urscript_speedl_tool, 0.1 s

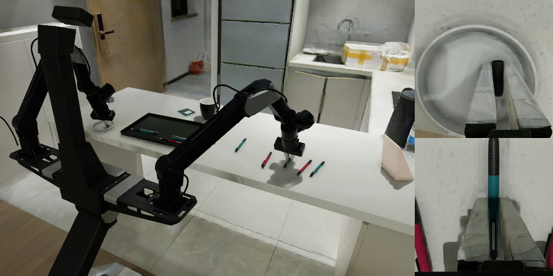R 337 651 1024, 25 88 40, 85 -1 -52, 10. L -496 646 1334, 10 91 41, 98 -1 -21, 10. Camera 662, 0 48 88, 100 0 0

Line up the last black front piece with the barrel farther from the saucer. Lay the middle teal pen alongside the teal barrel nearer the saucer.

speedl(in_tool([0.028, -0.001, -0.034, 0.00, 0.00, 0.00]), a=5) # right
rq_move(245) # right
speedl(in_tool([0.019, 0.003, -0.029, -0.01, 0.02, -0.01]), a=5) # left
rq_move(244) # left
